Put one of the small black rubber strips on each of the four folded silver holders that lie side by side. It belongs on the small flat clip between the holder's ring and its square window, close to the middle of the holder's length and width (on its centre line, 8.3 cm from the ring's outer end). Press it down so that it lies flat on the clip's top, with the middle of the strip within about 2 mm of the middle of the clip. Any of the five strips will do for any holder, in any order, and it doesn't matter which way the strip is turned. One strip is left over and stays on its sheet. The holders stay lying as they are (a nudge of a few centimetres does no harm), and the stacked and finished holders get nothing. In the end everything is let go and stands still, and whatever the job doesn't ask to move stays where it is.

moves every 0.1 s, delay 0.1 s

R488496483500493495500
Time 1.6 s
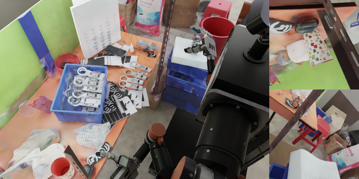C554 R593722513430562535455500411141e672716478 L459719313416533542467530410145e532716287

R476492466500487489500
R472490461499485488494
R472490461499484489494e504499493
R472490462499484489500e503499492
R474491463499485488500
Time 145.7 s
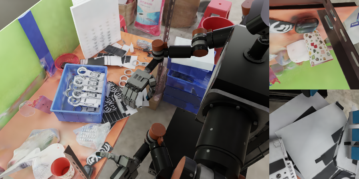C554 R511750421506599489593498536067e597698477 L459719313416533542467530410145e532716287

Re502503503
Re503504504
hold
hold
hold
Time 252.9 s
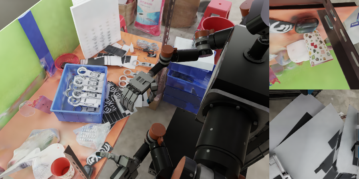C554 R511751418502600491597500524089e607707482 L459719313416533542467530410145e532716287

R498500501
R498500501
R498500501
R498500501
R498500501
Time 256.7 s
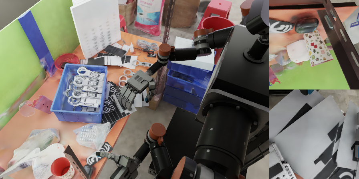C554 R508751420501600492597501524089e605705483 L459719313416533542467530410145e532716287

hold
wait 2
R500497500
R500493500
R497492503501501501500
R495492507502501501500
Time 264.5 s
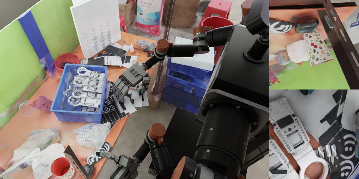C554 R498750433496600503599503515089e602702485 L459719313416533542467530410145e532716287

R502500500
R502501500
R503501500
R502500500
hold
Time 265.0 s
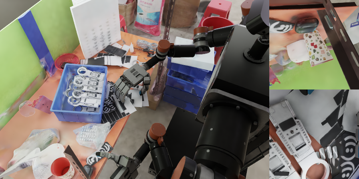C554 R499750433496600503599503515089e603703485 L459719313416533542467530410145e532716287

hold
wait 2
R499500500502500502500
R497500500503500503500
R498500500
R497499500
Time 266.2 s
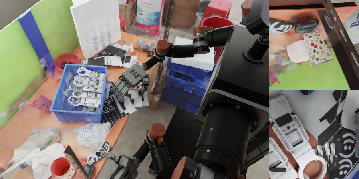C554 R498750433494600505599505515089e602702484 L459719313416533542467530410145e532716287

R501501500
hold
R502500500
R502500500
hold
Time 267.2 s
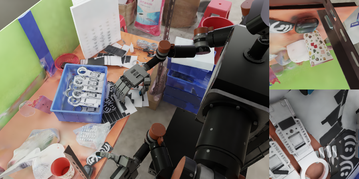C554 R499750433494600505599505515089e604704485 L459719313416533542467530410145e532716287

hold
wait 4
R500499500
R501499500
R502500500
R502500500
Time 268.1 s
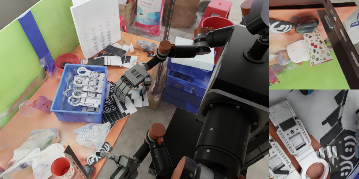C554 R500750433494600506599505515089e604704485 L459719313416533542467530410145e532716287

R502500500
R503500500
R502499500
R501499500
hold
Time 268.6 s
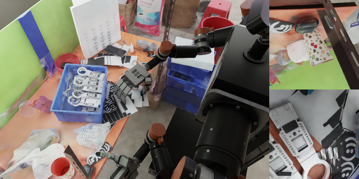C554 R501750433494600506599505515089e605704486 L459719313416533542467530410145e532716287

hold
hold
R499500501500498500500
R498499502500496500500
R497498502499496499500
R497498502499497499500
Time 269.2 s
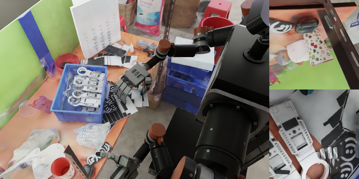C554 R500750434494600505598505520089e603703486 L459719313416533542467530410145e532716287

R498498502500497500500
R498498501500497500500
R498498501
R499498501
R499499502
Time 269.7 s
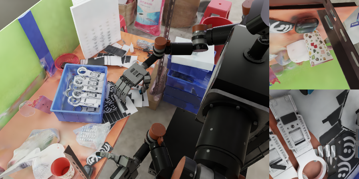C554 R499749434494600505597505523089e599699486 L459719313416533542467530410145e532716287

R499499502
R499499502
R499500502
R499501502
hold
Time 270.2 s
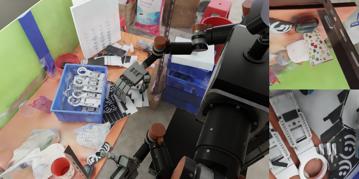C554 R499750435494600505597505523089e599699486 L459719313416533542467530410145e532716287

R500501500
Re497498494
R500501499e497498494
hold
hold
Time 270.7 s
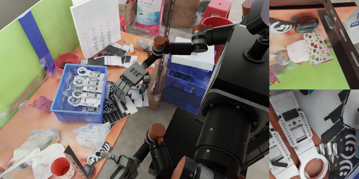C554 R499750435494600505597505523089e599699485 L459719313416533542467530410145e532716287

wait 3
R501499499
R502499499
R502500500
R502501500
R502501499
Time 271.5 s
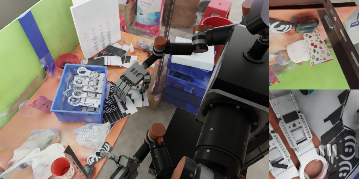C554 R500750435494600504597505523089e600700485 L459719313416533542467530410145e532716287

R503500499
R502500500
hold
hold
hold
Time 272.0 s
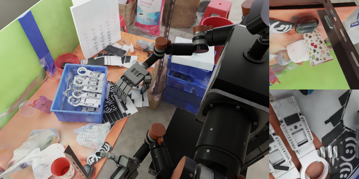C554 R500750435494600504597505523089e600700485 L459719313416533542467530410145e532716287

hold
R500500500
R499499501
R498499502
R497500502
R497500501
R499500500
R500501500
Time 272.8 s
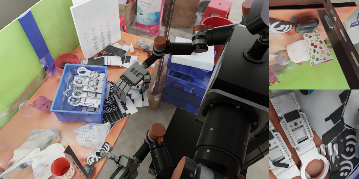C554 R499750436494600505597505523089e599700485 L459719313416533542467530410145e532716287

R501501499
hold
hold
R501500500
R502500499
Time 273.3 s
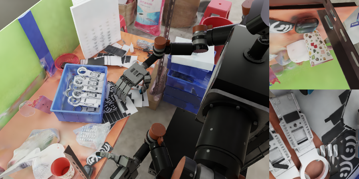C554 R500750435494600505597505523089e600700485 L459719313416533542467530410145e532716287

R502500499
R502500499
R503500499
R502501500
R501501500
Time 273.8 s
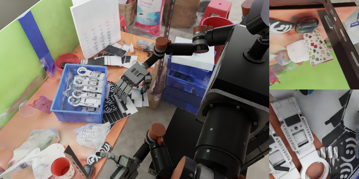C554 R501750435494600505597505523089e601701486 L459719313416533542467530410145e532716287

hold
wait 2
R501500500
R502500499
R502500499
R502500499
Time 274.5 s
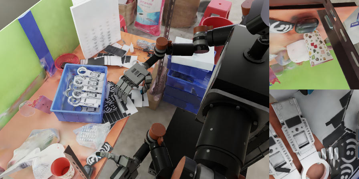C554 R502750434494600504597505523089e602702486 L459719313416533542467530410145e532716287

R502500499
R502500500
R502500500
R502500499
R502500499
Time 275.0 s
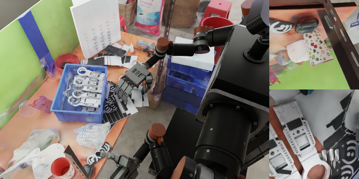C554 R502750434494600504597505523089e603703486 L459719313416533542467530410145e532716287

R502500499
R503500499
R502500500
hold
hold
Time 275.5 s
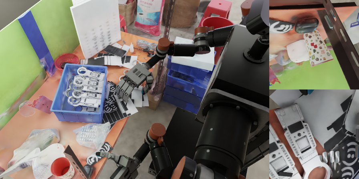C554 R503750434494600504597505523089e604703486 L459719313416533542467530410145e532716287

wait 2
R500498500
R500497500
R499498500
R498499500
R497499499
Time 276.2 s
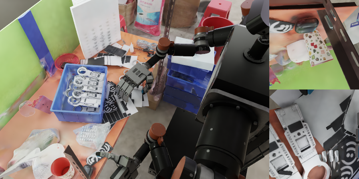C554 R503749434494600505597505523089e603703486 L459719313416533542467530410145e532716287

R498499499
R498499499
R498500500
R498500500
R498500499
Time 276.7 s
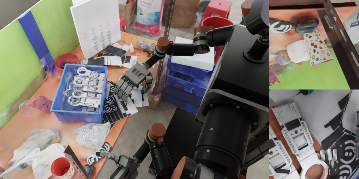C554 R502749434494600505597505523089e602702486 L459719313416533542467530410145e532716287

R497500499
R497500500
hold
hold
hold
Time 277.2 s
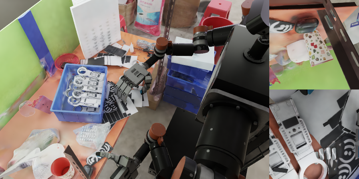C554 R501749434494600505597505523089e601701485 L459719313416533542467530410145e532716287

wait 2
R498500498500499500500
R497500497500498500500
R497499497
R498499498
R499501498
R499502498
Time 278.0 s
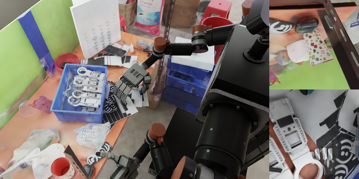C554 R500749432494600504597505525089e599699484 L459719313416533542467530410145e532716287

R499502498
R500502499
R500502500
hold
R501501500
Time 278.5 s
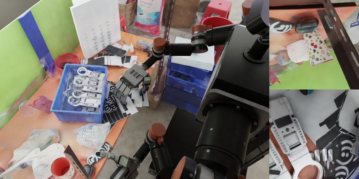C554 R499750432494600504597505525089e598699484 L459719313416533542467530410145e532716287

R502501500
R503501500
R503500500
R502500500
R502501499
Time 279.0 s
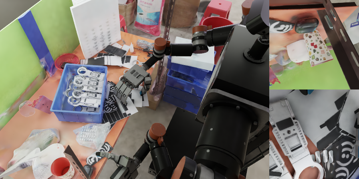C554 R500750432494600504597505525089e599700484 L459719313416533542467530410145e532716287

hold
R502501500
R502500500
R502500500
hold
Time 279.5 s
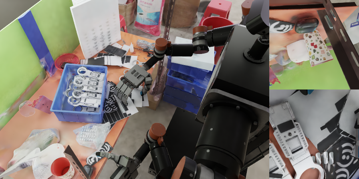C554 R501750431494600504597505525089e600701484 L459719313416533542467530410145e532716287

hold
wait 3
R500501501
R500500502
R501500502
R501500503
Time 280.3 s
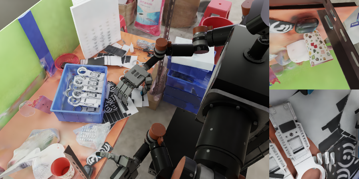C554 R502750432494600504597505525089e601701485 L459719313416533542467530410145e532716287

R501500503
R501500503
R501500503
R502500502
R502500501
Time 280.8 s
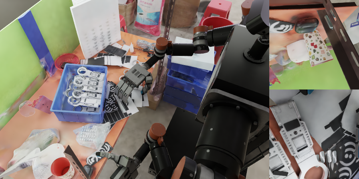C554 R502750433494600504597505525089e601702485 L459719313416533542467530410145e532716287

hold
R501500499
hold
R501500499
R502500499
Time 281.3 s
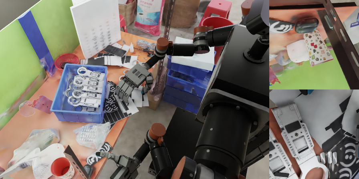C554 R503750433494600504597505525089e602702486 L459719313416533542467530410145e532716287

hold
R501501500
R501501499
hold
R501500499
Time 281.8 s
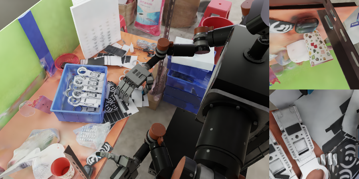C554 R504750433494600504597505525089e603703486 L459719313416533542467530410145e532716287

R502500499
hold
hold
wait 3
R500500501500498500500
R500500502
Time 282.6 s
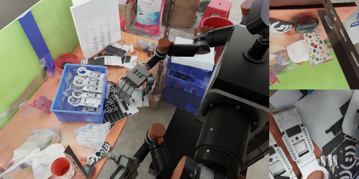C554 R504750433494600504597505525090e603703486 L459719313416533542467530410145e532716287

hold
R500500502500498500500
R500500502500497500500
R501499501500497500500
hold
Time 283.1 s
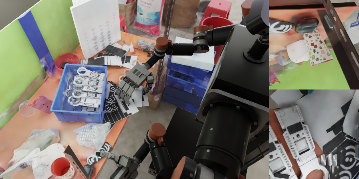C554 R504750433494600504596504529090e602702486 L459719313416533542467530410145e532716287

R501500499
R502500498
R502500499
R501500499
R502500499
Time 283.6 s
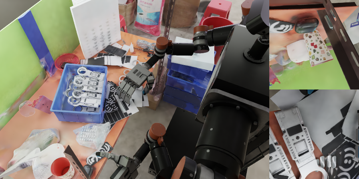C554 R505750433494600504595504529090e602702486 L459719313416533542467530410145e532716287

R502500499
R502501499
R502500499
hold
hold
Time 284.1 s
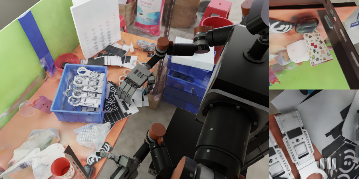C554 R506750432494600504595505529090e603702486 L459719313416533542467530410145e532716287

hold
hold
hold
hold
R501500499
hold
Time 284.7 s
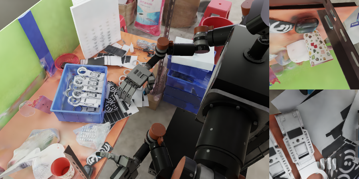C554 R506750432494600504595505530090e603703487 L459719313416533542467530410145e532716287

R501501499
R502500499
R503500498
R502500499
R502500499
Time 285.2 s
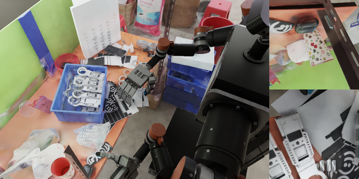C554 R507750432494600504595505530090e604703487 L459719313416533542467530410145e532716287

R502500498
hold
hold
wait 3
R499497500
R499493500
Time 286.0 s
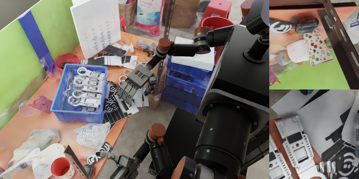C554 R507750431494600504595504530090e605704486 L459719313416533542467530410145e532716287

R502493495499501499500
R505495490498502499500
R506496489498503499500
R504498493
R504500492499502499500
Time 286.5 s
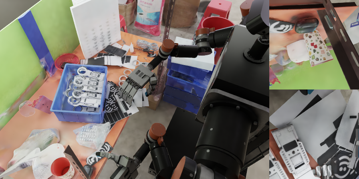C554 R509747427496600502596503526090e608706485 L459719313416533542467530410145e532716287

R505499489498503498500
R506499487498503498500
R506499487498503498500
R505499489498503499500
R505499489498503499500
